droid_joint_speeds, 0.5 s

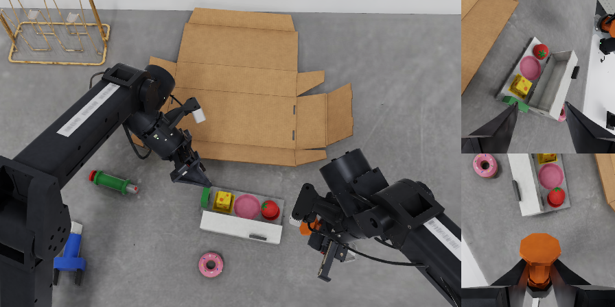R joints 29 73 60 -61 -6 -37, 222 -161 134, 15 22 -96, 92 -40 6, 22. L joints -22 125 106 -76 44 43, 333 41 112, -33 -63 -70, -77 -24 58, 54. Camera 1 -3 853, 45 -1 -89, 1 -100 1

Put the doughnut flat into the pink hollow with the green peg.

[0.19, 0.31, -0.05, -0.22, 0.33, 0.06, 1.00, 0.13, -0.09, -0.15, 0.03, -0.12, -0.55, 0.43]
